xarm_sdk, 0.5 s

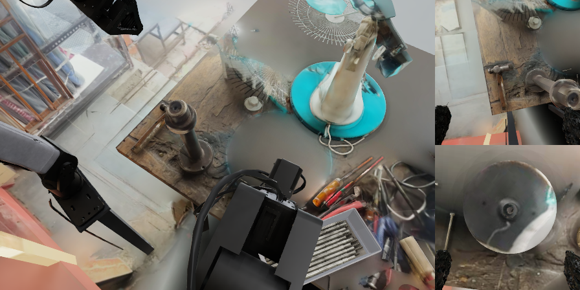R 317 -117 58, 26 10 -96, 34 -94 0, 94. L 275 271 435, 47 -2 -88, -1 -100 2, 94. Camera 84 -183 822, 31 33 -89, 73 -69 0
right.set_servo_cartesian([316.8, -116.6, 57.8, -179.9, -16.4, 19.9])
right.set_gripper_position(850)
left.set_servo_cartesian([274.7, 270.6, 435.1, 178.7, -28.0, -0.1])
left.set_gripper_position(850)

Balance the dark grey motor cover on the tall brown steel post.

right.set_servo_cartesian([352.3, -106.2, 27.3, -179.6, -19.6, 19.5])
